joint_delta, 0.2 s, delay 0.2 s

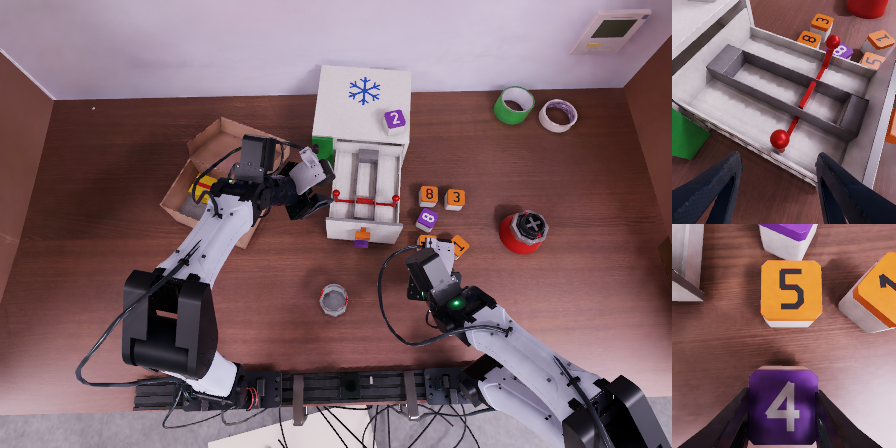R joints 30 66 24 -23 18 33, 231 -172 46, 51 -6 -86, -12 -99 0, 40. L joints -13 100 69 -24 41 43, 390 53 152, 28 -73 -62, -93 -36 0, 48. Camera 29 34 894, 36 -1 -93, -2 -100 0

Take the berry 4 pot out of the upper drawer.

R502515484539509498480 L500500500500500500499
